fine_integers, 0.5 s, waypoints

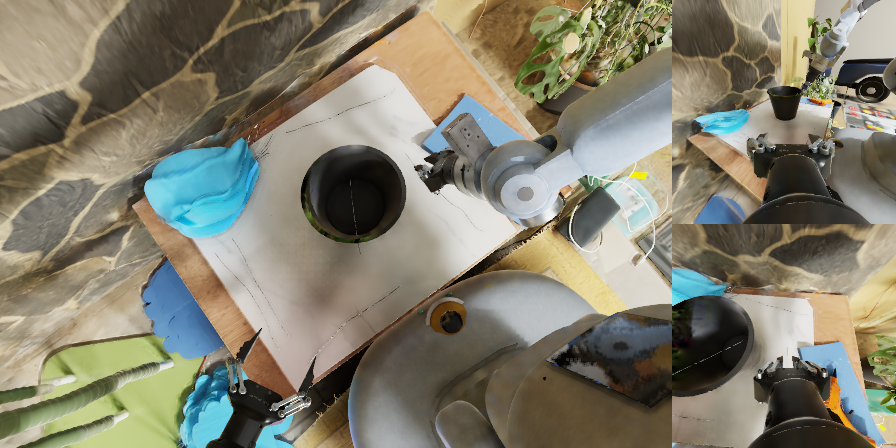R 393 -91 46, 41 7 -91, 16 -99 0, 21. L 253 257 104, 49 -77 -42, -84 -54 0, 93. Camera 244 174 1008, 14 -9 -99, -53 -85 0
39308,-9137,4641,-30286,-2372,-6508,2135,25308,25723,10418,20004,-10948,12785,9294

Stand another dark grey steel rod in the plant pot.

39144,-9574,2135,-30331,-2336,-6430,2232,25305,25707,10416,20009,-10944,12763,9300
